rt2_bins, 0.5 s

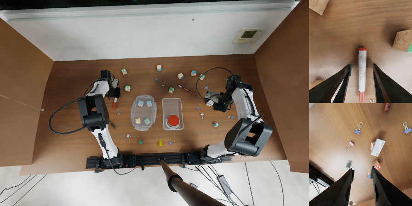R 282 -346 127, 0 1 -100, 83 -56 0, 36. L 439 293 15, 17 -2 -99, -10 -99 0, 44. Camera 15 41 918, 36 -2 -93, -5 -100 0

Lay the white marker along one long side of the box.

0 128 128 128 128 128 128 162 129 128 131 128 127 128 240
